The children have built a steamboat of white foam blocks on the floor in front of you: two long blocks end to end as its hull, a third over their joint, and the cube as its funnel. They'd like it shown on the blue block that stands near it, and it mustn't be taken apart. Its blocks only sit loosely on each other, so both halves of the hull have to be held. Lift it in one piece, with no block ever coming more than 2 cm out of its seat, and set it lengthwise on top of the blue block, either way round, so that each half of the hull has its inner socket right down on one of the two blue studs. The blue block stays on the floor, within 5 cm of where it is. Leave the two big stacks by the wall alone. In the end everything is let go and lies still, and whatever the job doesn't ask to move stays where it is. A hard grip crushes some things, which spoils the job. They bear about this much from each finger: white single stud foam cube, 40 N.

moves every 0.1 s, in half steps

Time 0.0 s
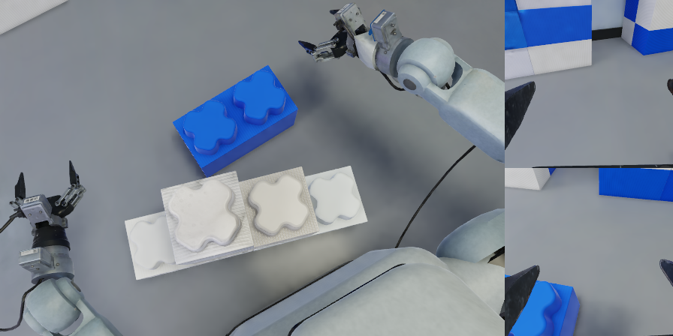C579 R535740376442558557570500571102e648696273 L392741298476525594597500525102e471734161

R512506479502494497500 L505506487495510504500
R524514456501488494500 L513514473492518510500
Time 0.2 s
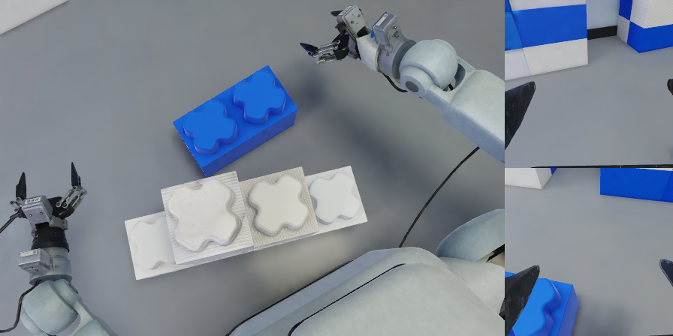C579 R537740374441558556569499573102e651693272 L393741297480526595598502520102e469733159

R531520440500482491500e551400491 L510522462490522510500
R535522437501482489500e550390493 L515528460488526509500
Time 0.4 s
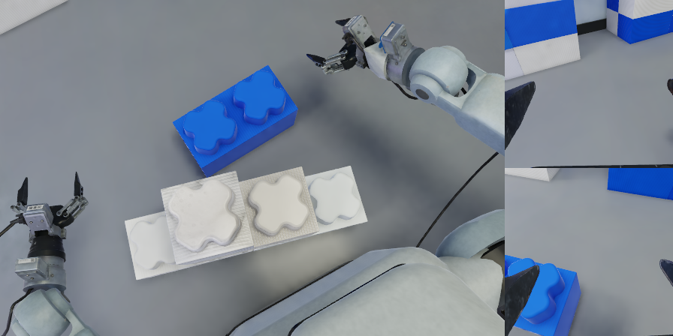C579 R540742368439559553564496577102e655684271 L395744293488529595599507511102e465730155

R529522448500486491500 L507520467490520510500
R527524444499484493500 L508520465490518510500
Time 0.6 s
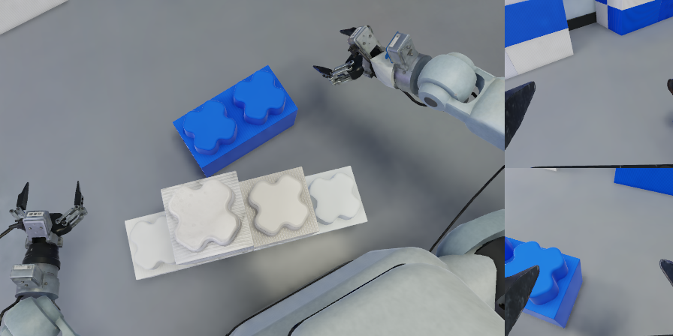C579 R543744363438560550559494580102e658678269 L396745290493531595599511503102e462727151

R531522440502482492500 L516522463490524510500
R528520449502486492500 L509522468491520509500
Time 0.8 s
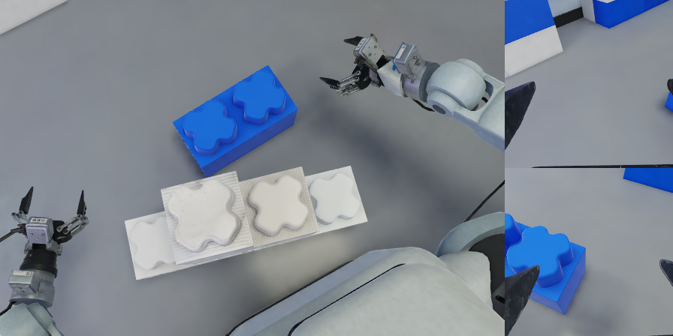C579 R546746357437562547554491584102e660676264 L398747286500534594599515494102e458724148

R529520448499488493500 L507524467491518509500
R530518441502484492500 L513524464490524510500
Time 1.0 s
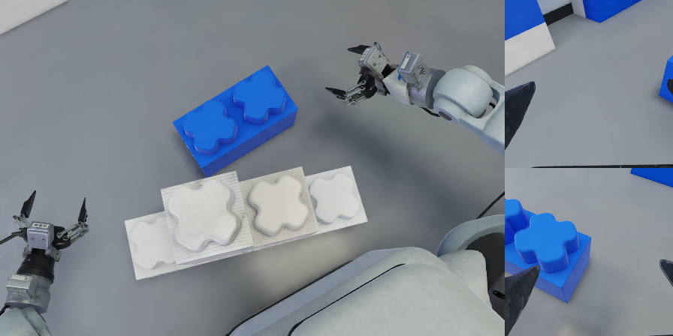C579 R549748352436563544549489586102e661675260 L399749283506537593597518486102e455722146

R525516450501486494500 L509522468490520510500
R527518451501488494500 L508522470490518510500
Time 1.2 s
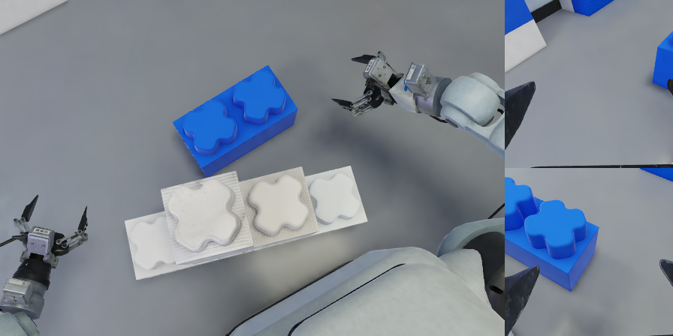C579 R552750347436565541545488589102e662674255 L400751280511541591595521479102e452719145

R531518444502484492500 L515526465490524510500
R526518448499486493500 L510524469491520509500
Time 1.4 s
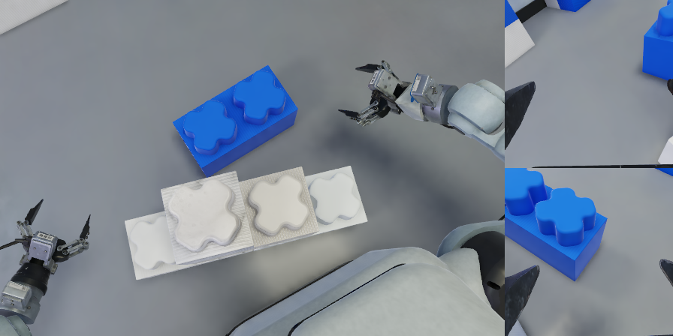C579 R555752341436566538539486591102e663673251 L402753277517544588592524470102e449717143

R527518451501486494500 L509526468491520509500
R529520443502484492500 L515528465490524510500
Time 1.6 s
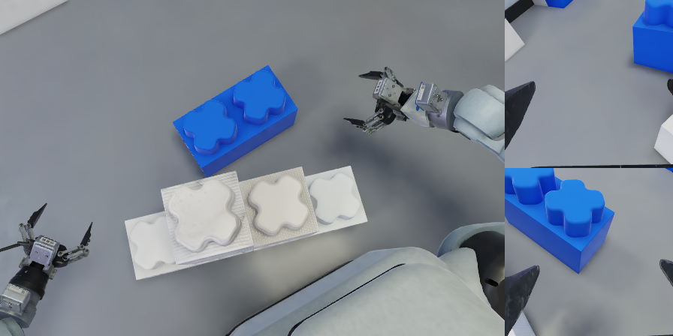C579 R558754337435568535533484593102e664672247 L403755274523548585589526462102e446714143

R528522449499488493500 L510524469490520510500
R525518450501486494500 L512524470490520510500
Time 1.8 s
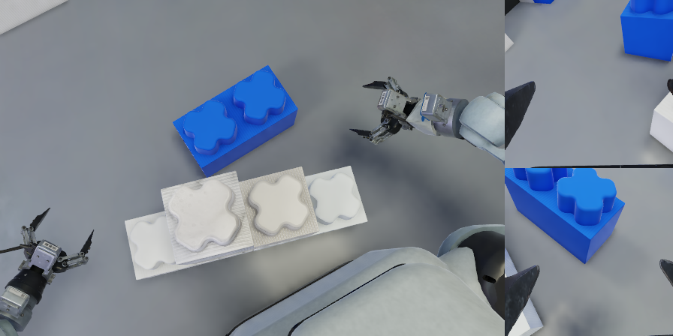C579 R560756332435569532528483594102e664670243 L404758271527552581585528454102e443712142

R529522443502484492500 L514528467488524509500
R525522450501488494500 L511526472489520508500
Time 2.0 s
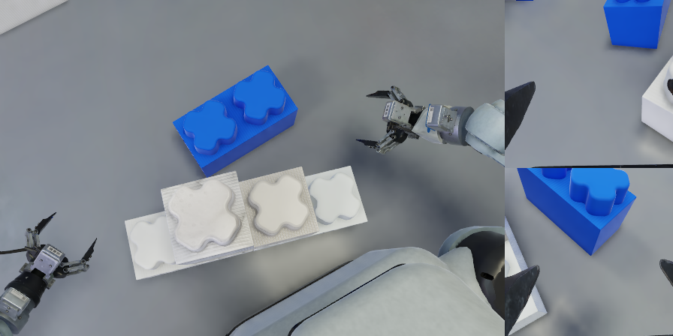C579 R564758326436571529523481595102e665669240 L406760267532556577579529446102e441710142

R525522450501486494500 L510526474491520509500
R531524444499482493500 L513528468490524510500
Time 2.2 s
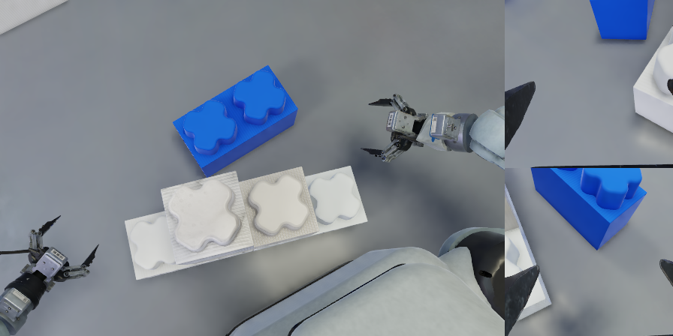C579 R566760321436572526517480597102e665667237 L407763264536559572574529439102e438708142

R526522453499486493500 L508524473491520509500
R530526455502488492500 L509526475492520510500e466464499
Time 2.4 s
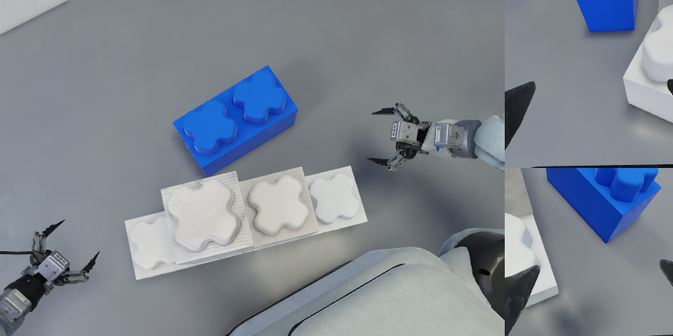C579 R569762317436574523511479597102e665665235 L408765262539563568568530433102e435705142

R530530446502484492500 L511532472490524510500e459458500
R525526450499486493500 L510530474490520510500
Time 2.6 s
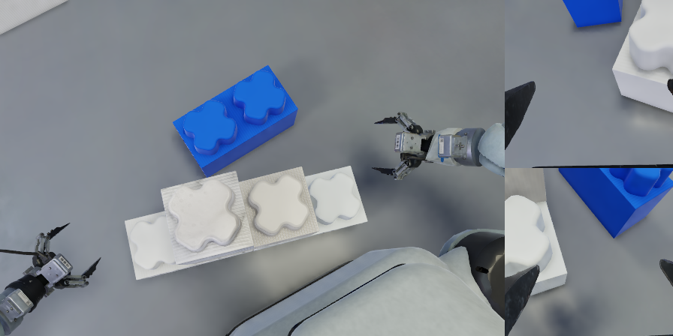C579 R571765311437575520505477597102e665663233 L409768259541567562561530427102e432701142

R528530454499488493500 L511532476490520510500
R532536447500484491500 L512534475490526510500
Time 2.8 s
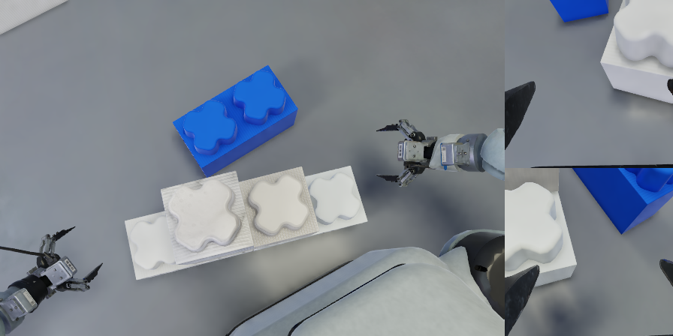C579 R574768307438577518499476597102e665662232 L410772256544570556554530421102e430700143

R529532452499488493500 L509528480491520509500e466468511
R525536455499488493500 L505530482491520509500e465466513
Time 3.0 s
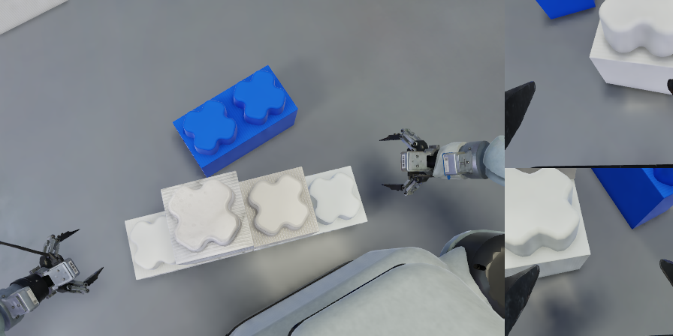C579 R577771303439578515494476597102e665660231 L411774255545574551547529416102e427697145

R524540456499486493500 L509536480491522509500
R523538458499486493500 L507534483491520509500
